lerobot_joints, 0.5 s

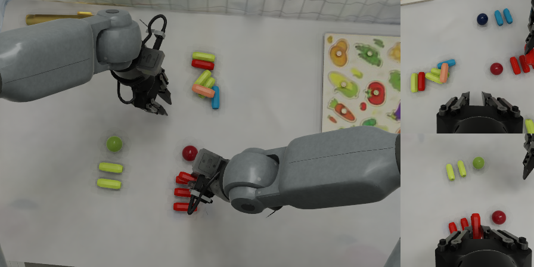R joints 34 62 -105 119 96 -26 20, 316 19 84, 11 35 -93, 96 -28 1, 17. L joints -35 -63 104 -81 -49 13 43, 462 87 92, -12 -32 -94, -97 22 5, 27. Camera 118 -16 1331, 23 2 -97, 9 -100 0
{"right_j1.pos": 34.0, "right_j2.pos": 61.5, "right_j3.pos": -105.0, "right_j4.pos": 118.6, "right_j5.pos": 96.1, "right_j6.pos": -25.5, "right_j7.pos": 20.1, "right_grip.pos": 19, "left_j1.pos": -35.4, "left_j2.pos": -62.6, "left_j3.pos": 104.4, "left_j4.pos": -80.8, "left_j5.pos": -49.3, "left_j6.pos": 12.7, "left_j7.pos": 43.4, "left_grip.pos": 30}

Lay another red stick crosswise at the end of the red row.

{"right_j1.pos": 30.4, "right_j2.pos": 69.4, "right_j3.pos": -112.3, "right_j4.pos": 120.6, "right_j5.pos": 83.5, "right_j6.pos": -22.1, "right_j7.pos": 18.1, "right_grip.pos": 0, "left_j1.pos": -30.1, "left_j2.pos": -70.9, "left_j3.pos": 98.6, "left_j4.pos": -64.0, "left_j5.pos": -46.8, "left_j6.pos": 7.3, "left_j7.pos": 49.8, "left_grip.pos": 30}
